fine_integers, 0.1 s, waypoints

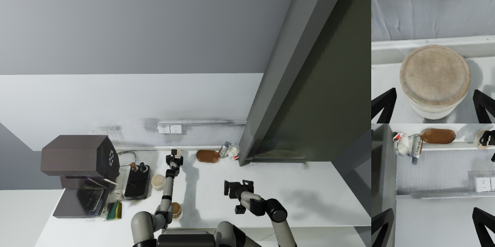R 275 -245 427, 79 3 -61, -3 100 2, 89. L 658 82 70, 88 -11 -47, -12 -99 1, 89. Camera -87 1 1227, 70 0 -72, 0 -100 0
27527,-24491,42728,-156,22278,390,8938,65822,8228,7036,26285,-1456,15856,8871

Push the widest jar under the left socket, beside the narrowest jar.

27527,-24491,42728,-156,22278,390,8939,59235,11297,8925,26916,-1827,14682,8990
